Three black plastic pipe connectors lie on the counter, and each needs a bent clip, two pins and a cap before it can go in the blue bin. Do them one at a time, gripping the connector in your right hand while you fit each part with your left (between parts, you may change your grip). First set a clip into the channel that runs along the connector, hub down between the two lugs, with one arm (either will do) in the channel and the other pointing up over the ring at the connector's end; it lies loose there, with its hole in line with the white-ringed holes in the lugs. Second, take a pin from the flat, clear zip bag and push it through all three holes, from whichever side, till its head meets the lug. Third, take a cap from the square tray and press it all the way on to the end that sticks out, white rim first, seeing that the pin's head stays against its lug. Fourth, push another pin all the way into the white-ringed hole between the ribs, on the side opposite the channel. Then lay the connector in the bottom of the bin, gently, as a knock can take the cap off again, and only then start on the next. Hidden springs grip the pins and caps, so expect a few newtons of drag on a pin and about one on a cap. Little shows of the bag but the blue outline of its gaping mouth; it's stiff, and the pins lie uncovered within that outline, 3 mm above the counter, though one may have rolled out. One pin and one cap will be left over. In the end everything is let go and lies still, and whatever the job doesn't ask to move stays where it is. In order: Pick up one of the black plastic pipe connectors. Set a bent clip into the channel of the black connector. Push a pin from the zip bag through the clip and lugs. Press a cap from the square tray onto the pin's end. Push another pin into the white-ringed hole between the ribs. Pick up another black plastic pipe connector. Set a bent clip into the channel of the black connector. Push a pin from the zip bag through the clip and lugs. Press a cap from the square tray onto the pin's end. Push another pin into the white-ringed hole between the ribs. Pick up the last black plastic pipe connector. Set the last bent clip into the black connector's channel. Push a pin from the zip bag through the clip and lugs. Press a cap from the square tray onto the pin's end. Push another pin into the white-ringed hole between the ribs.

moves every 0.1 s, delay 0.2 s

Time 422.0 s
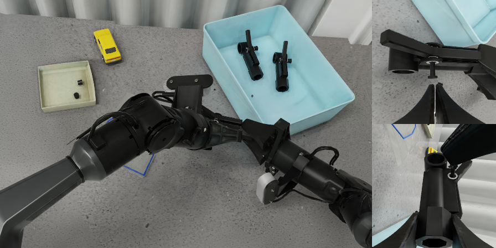C559 R546645338432523569481403514030 L529643332553577534585454473000

L501505505
L501505504
L501504503
L500504503
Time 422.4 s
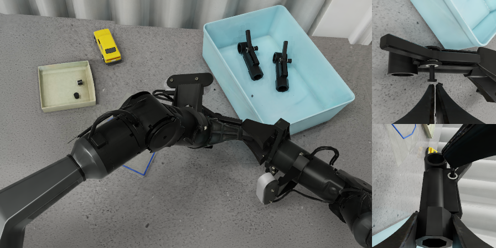C559 R546645338432523569481403514030 L529643332553577534585453474000

L500504503
L500504503
L500504503
L500504503
L501504502
L501503501
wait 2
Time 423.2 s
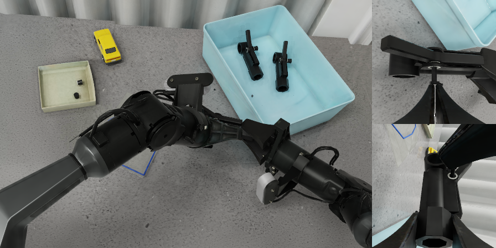C559 R546645338432523569481403514030 L529644333553578534585454474000

hold
L501500502
L502500504
L502500506
L502500507
L503500508
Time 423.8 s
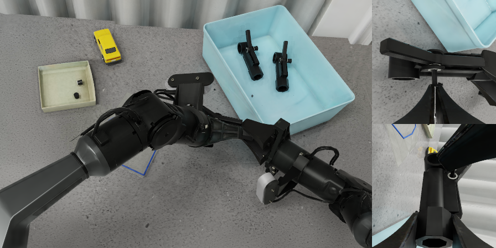C559 R546645338432523569481403514030 L530644333553578534585453474000

R498499499 L503499509
R497499498 L503499511
R496499498 L502499512
R495498497500497501490 L502498513
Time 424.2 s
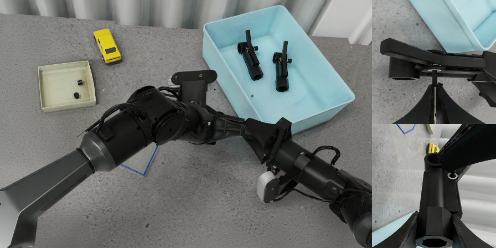C559 R547646339434524571481403515030 L531644335553579532585454474000

R494498496501496501490 L502498514503499499500
R494499496501496500490 L501497515503499499500
R493498496501496500490 L501496516503498499500
R492498496501496500490 L500496518502498499500
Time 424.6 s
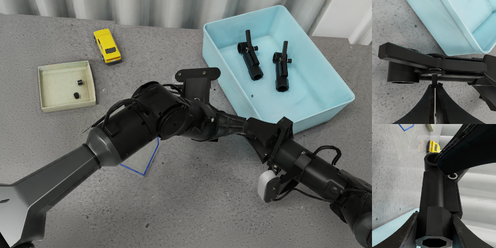C559 R548646339435524572482403516030 L532645336553579531585454473000

R491498495501495500490 L500496519503498499500
R490497494501494500490 L500495520503498498500
R489497493502493500490 L499495520504497498500
R487496492502493501490 L500500500500500500500
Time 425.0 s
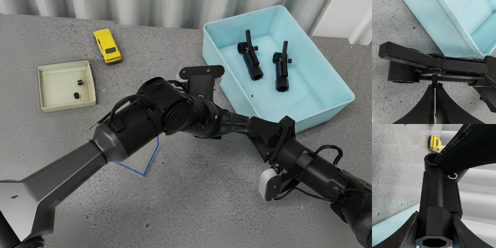C559 R550646340437525573482403517030 L534645337553580530585454473000

R486496492502492501490 L500500500
R486496491502492500490
R486496491502492500490 L499499502
R486495492502492501490 L499499502
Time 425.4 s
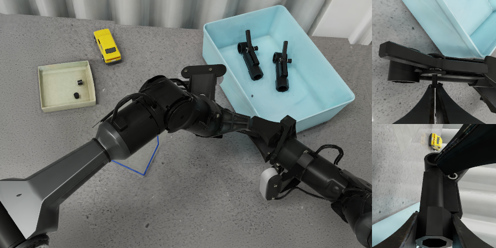C559 R550646340437525574482403518030 L534646338552580529585454473000

R486495492502493501490 L500498502
R486495492502493501490 L500498503
R486495492502493501490 L500497503
R486495492502493501490 L501495504
R487495492502493501490 L501492505
R488495493502493501490 L503490506
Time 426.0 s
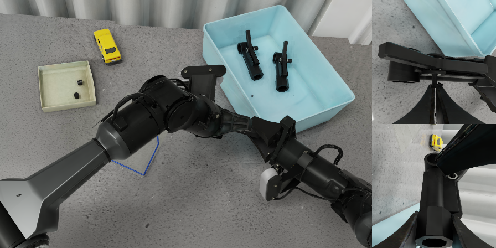C559 R550647340437525573482403518030 L534646338552580529585455473000

R489496493502494501490 L504489508
R490496494502494500490 L505488510503499497500
R490496494502494500490 L506488512503499497500
R489497493502494500490 L507489514504499496500
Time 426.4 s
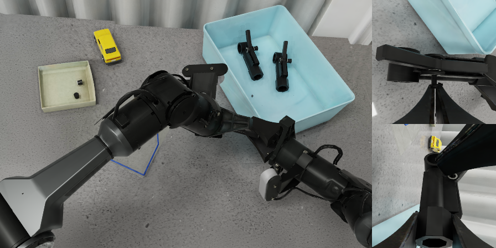C559 R550646340436525573482403517030 L534645337550582526586456473000

R489497493502494500490 L507490515504498496500
R488498492502494500490 L507491516504498495500
R487498492502493500490 L506491516504498495500
R486498491502492500490 L505491516505498495500
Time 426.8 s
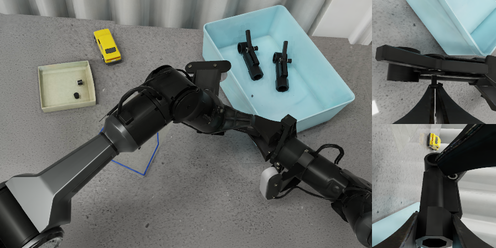C559 R550646341437524574483403517030 L535645338549583525586457473000

R485498490502492500490 L505491515505498495500
R485498490502491500490 L504491514505497495500
R485498490502491500490 L504491514505497495500
R484498489502491500490 L504491514505497495500
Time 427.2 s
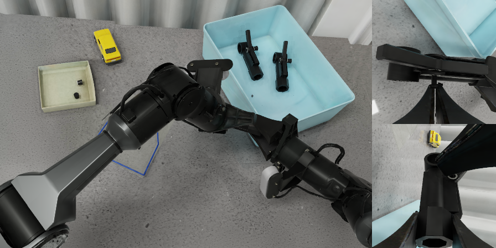C559 R551646341438524575483403518030 L535645339549583525586457473000

R484498489502491500490 L504490514505498495500
R484498489502491500490 L503490513505498495500
R484497489502491500490 L503490513505497495500
R484498489502491500490 L503490513505497495500
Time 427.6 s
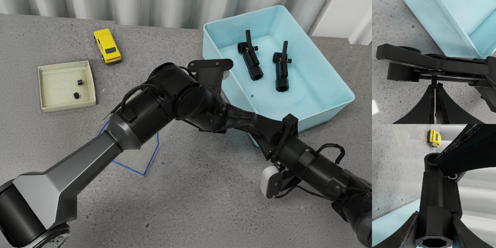C559 R551646341438524575483403518030 L536645339549583525586457473000

R484498489502491500490 L502491514505497495500
R484498489502491500490 L501492515505497495500
R484497489502491500490 L499493516505497495500
R484498489502491500490 L497494518505497495500
R484497489502491500490 L498494519505497495500
R484497489502491500490 L498493520506497495500
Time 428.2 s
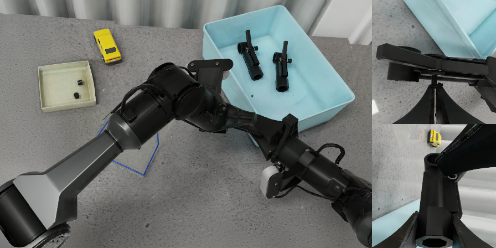C559 R551646341439525575483403518030 L536645339550583524586457473000

R483496489502491500490 L499493521506497495500
R483496489502491500490 L499493521506497496500
R483496489502491500490 L499492521506496496500
R483496489502491500490 L499492521505496496500
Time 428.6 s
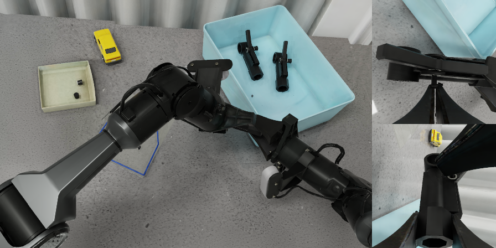C559 R551646341439525575483403518030 L536646339550583524585456472000

R483496489503490500490 L498492521505496496500
R483496489503490500490 L498492520506496496500
R482496488503490500490 L498492520506496495500
R482496488502490500490 L498492520506496495500
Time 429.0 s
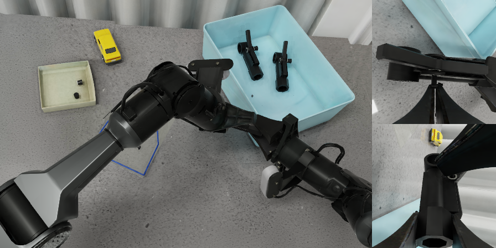C559 R552647341439525575483403519030 L536646339550583523585456472000

R482495488503490500490 L498492520506496495500
R482495488503490501490 L497491520506496496500
R482495488503490501490 L497491520506496496500
R482495488503490500490 L497491520506496496500
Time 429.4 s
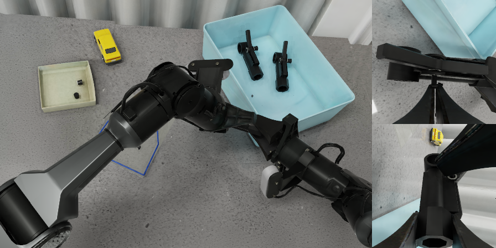C559 R552647341439526575483403519030 L536646340551583523585456472000

R482495488503490501490 L498489520506496496500
R482495488503490501490 L498487520506496496500
R482495488503490500490 L498484520507496495500
R482495488503490500490 L499482521507495494500
R482496488503490500490 L500482522508495493500
R482496488503490500490 L501482524508495493500
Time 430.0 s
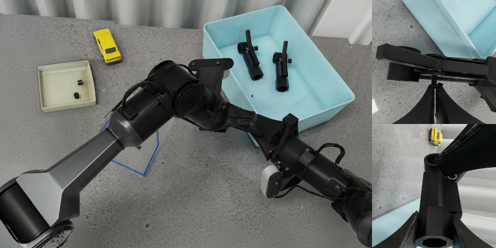C559 R552646341439525575483403519030 L536646340550583523585456472000

R482497487502490500490 L502483524508496493500
R482497487502490500490 L502483524508495493500
R481498487502489500490 L501484524508495493500
R480498486502489500490 L500485524508495493500
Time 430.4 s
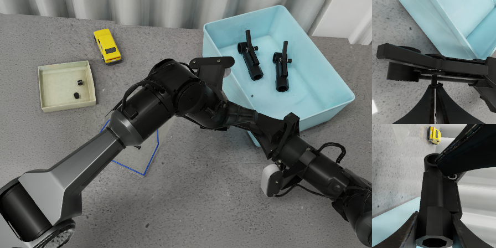C559 R552646342440525576484403518030 L536645340551583523585456472000

R480498486502489499490 L500485523508495493500
R480498486502489500490 L500485523508495493500
R480498486502489500490 L499485523508495493500
R480498486502489499490 L499485523508495493500
R480498486502489500490 L499485523508495493500
R480498486502489500490 L499485523508495494500
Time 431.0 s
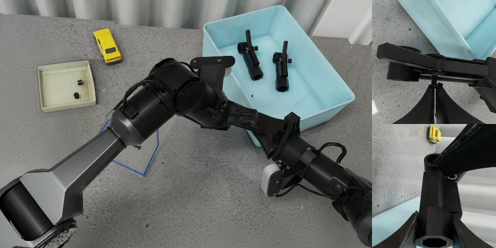C559 R552646342440525576484403518030 L537645340551583523585456472000

R480498486502489500490 L499485523508495494500
R480498486502489500490 L491488507508494493500
R480498486502489500490 L490488505508494493500
R481498486502489500490 L483491490508494494500
R485498489502491500490 L480493481508495495500
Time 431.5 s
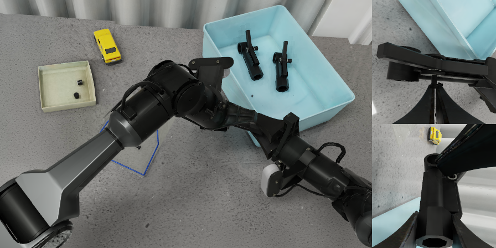C559 R551646342439525575483403518030 L536645340551582525585455472000

R488498491502493500490 L478496473507495496500
R495499496501497500490 L485496482505496497500
L493495490503498498500
R506502503500503498490 L501493497
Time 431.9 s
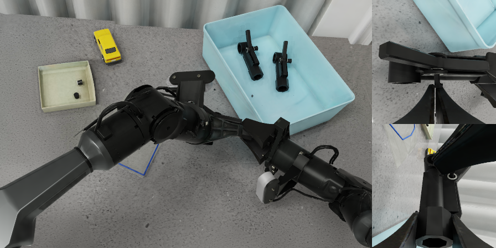C559 R545645338430523568483403514030 L529645334552579532585454474000

R507502503500504498490 L503494501
R507502503500504498490 L504494503
R507502504500504498490 L505495504
R508503504500504498490 L504498505
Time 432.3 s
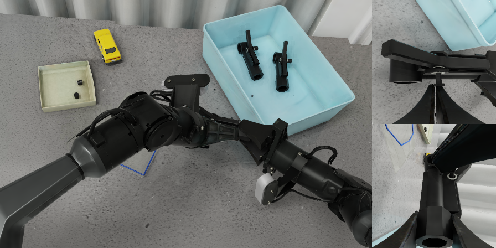C559 R544645337429522567483402514030 L528644333553578534585454474000

R507503504500503498490 L504499505
R506502503500503498490 L503498504
R506502503500503498490 L502497503
R506502503500503498490 L502497503
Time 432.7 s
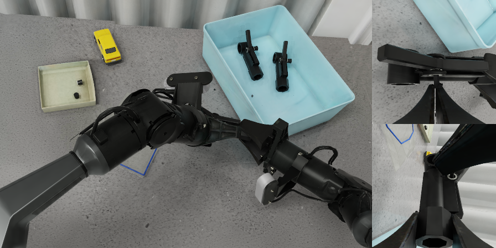C559 R545645337430522568483403514030 L529644334553578534585454474000

R506502503 L502497503
R506502503 L502497503
R505502502 L502497503
R505502502 L501497503
R505502502 L501497502
R505502502 L501497502
R505502502 L501497501
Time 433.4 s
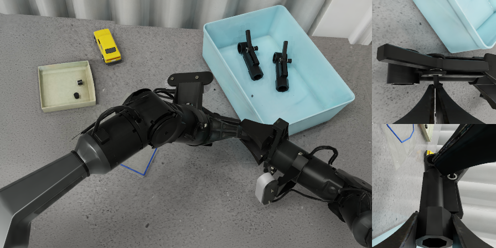C559 R545645337430522568483403514030 L529645334553578534585454474000

R505502502 L501497502
R504502502 L501497502
R504502502 L501497502
R504501502 L501497501
R503501502 L501497501
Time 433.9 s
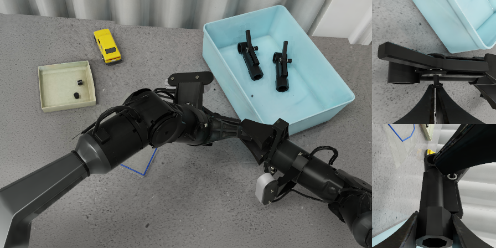C559 R545645338431523569482403514030 L529645334553578534585454474000

R503501502 L501497501
R503501501 L500497501
R503501502 L500497502
R503501502 L500497501
R503502502 L500497501
R503502501 L500497501
R503501501 L500497501
R503501502 L500497501
R503502502 L501497501
R503502501 L500498501
R503501501 L500498501
R503502501 L500498501
R503502501 L500498501
R503502501 L500498501
R503502501 L500498501
R503502501 L501498501
R503502501
R502501501
R502501501
R502501501
R501501501
R501501501
R501501501
R501501501
R501501501
R501501501
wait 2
L500499502
L501500503
L501501505
L502504506
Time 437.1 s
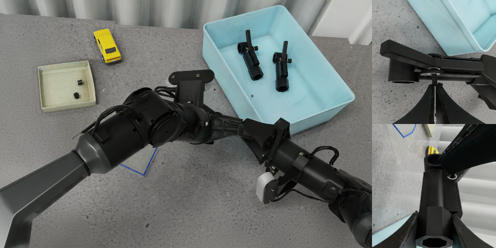C559 R546645338432523570481403514030 L530643335554577535584453474000

R498499499 L501504507
R497499498 L501504508
R497498498 L500504510
R496498498 L500504511
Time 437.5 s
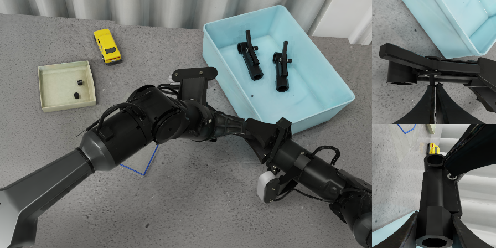C559 R547646339434524571481403515030 L531643336554577535584453473000

R495498497501497501490 L500503512
R494498496501496501490 L500503512
R493497496501496501490 L499502513
R492497495501495501490 L499502514
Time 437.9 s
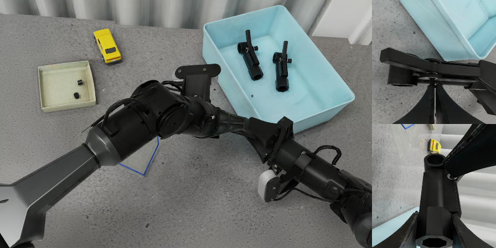C559 R549646339435525572481403516030 L533643338554577534584453473000

R491498495501495501490 L499502514
R490497495501495501490 L499502515
R490497494502494501490 L498502516
R489498494502494501490 L498502516
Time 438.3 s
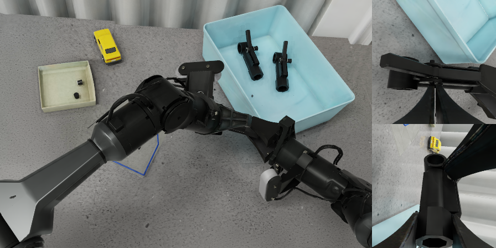C559 R549646340436525573482403517030 L534643339554578533584453473000

R488497493502493501490 L497501515
R487497493502493501490 L496501515
R487497492502493501490 L500500500500500500500
R486497492502492501490
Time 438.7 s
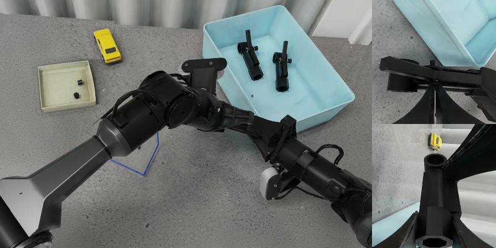C559 R550646340437525574482403518030 L535644341553578532584454473000

R486497491502492501490
R486497491502492501490
R486497492502492501490 L495498495500500500524
R486496492502492501490 L490495489500500500524
R487496492502493501490 L480493480500499500517
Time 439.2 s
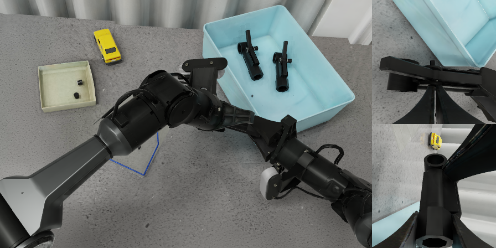C559 R550646340437525574482403518030 L535644340554578532584454473004

R491496494502495502490 L471492474
R495497497501497501490 L460491482500496503500
R498498499 L452490492499493505500
R498486505501503504490 L445495515499488508500
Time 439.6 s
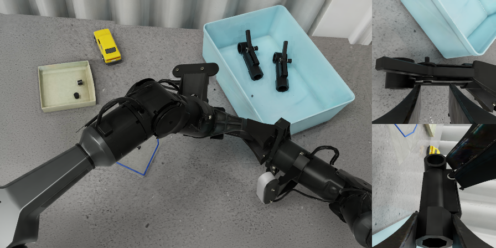C559 R546646338432524569481403515030 L530641335554577534584454472024

R497472511502507508490 L439502534498484511500
R500450520502514517490 L435510542497481514500
R504432527502520525490 L433513544497481514500
R510426527499522532490 L433521542495480514500
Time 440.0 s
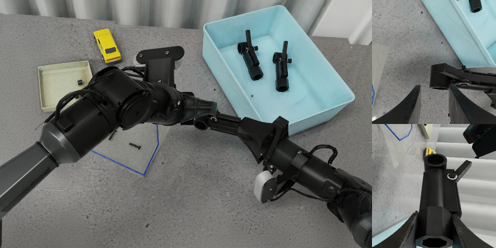C559 R544642339432521570485402515030 L513635342545578543589459482024

R515428524496522537490 L432528539493480515500
R519437520494520539490 L431534535492480515500
R520444516492519540490 L429538531491481515500
R521453512491516541490 L429543526490481515500
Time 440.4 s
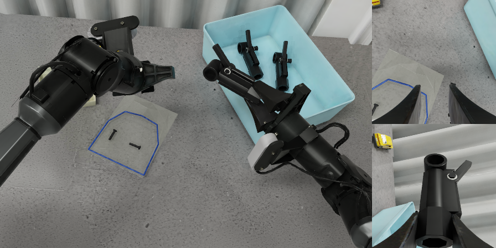C559 R546623347446505584520404518030 L492637357525582551595469503024

R521458509491514541490 L429547522489481515500
R520465507490512541490 L437553515487483515500
R519468505490511541490 L445558509486486514500
R517473503490509541490 L459558502485489512500
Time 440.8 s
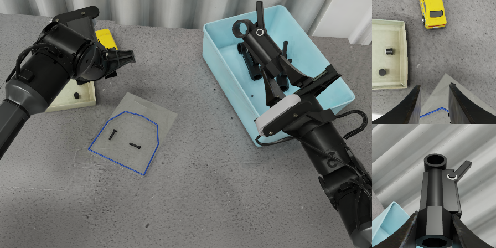C559 R552612351464497593562424521030 L471646368506586550595480523024

R515477502491508540490 L470556497485492510500
R511481500491506539490 L481546494487494508500
R509483499491505539490 L486539491488496507500
R506485498491504539490 L489526490491497506500
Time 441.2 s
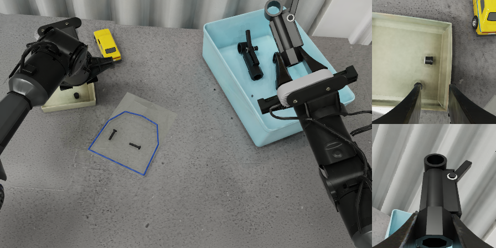C559 R558609354479500598591463520030 L459661372493591541593491535024

R504486498491504538490 L490518489493498505500
R500488497491504537490 L490513489494498505500
R498490497491503537490 L491512489494498505500
R495492496491503537490 L491511489493498505500
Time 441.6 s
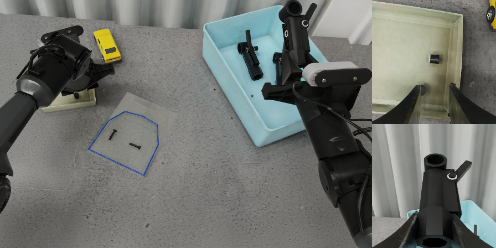C559 R560611354486510598599510513030 L459666372492592538593494536024

R493492495491503536490 L491511488493499505500
R490493494490502535490 L491511488493499504500
R489493494490502535490 L491511488493499504500
R486494493489502535490 L491510488493499505500
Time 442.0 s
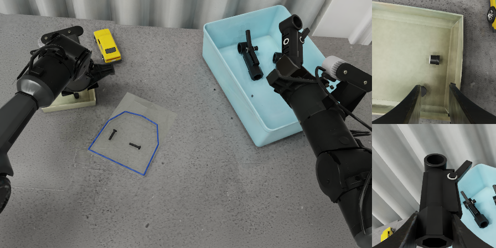C559 R558615353485523596584554500030 L459666372491592538593494537024

R484495493488502534490 L491510488493499505500
R481496492487501533490 L492511488493499504500
R480497492486501533490 L491511488493499504500
R478498492485501533490 L491510488493499505500
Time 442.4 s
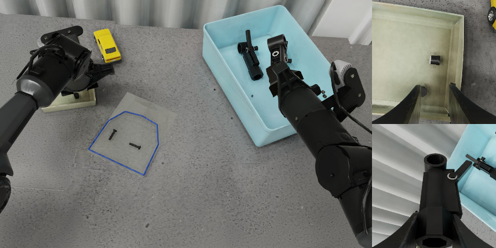C559 R553619350478535591554582482030 L458666372491592538593494537024

R477499492484501533490 L492511488493499505500
R475501491482501532490 L492511488493499504500
R474502491480501532490 L492511488493499504500
R473502490479500532490 L492510488493499505500
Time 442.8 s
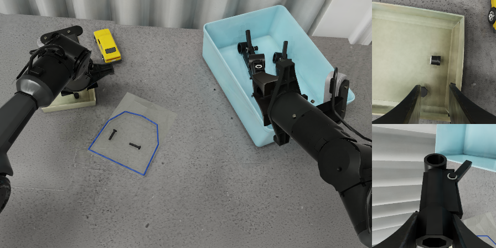C559 R545621346465542583517591462030 L458666372491592538593494537024

R472502489478500531490 L492510488493499505500
R472501489477499531490 L492511488493499504500
R473501489475499531490 L492510488493499504500
R474501489474499531490 L492510488493499505500
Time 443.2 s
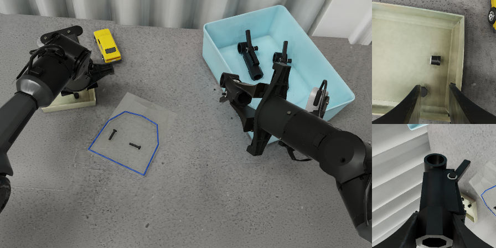C559 R536623342450547573483577439030 L458666372491592538593494537024

R475500489473499530490 L492511488493499505500
R479499491474499528490 L492510488493499504500
R481499492475498527490 L492510488493499504500
R485499494478498523490 L492510488493499505500
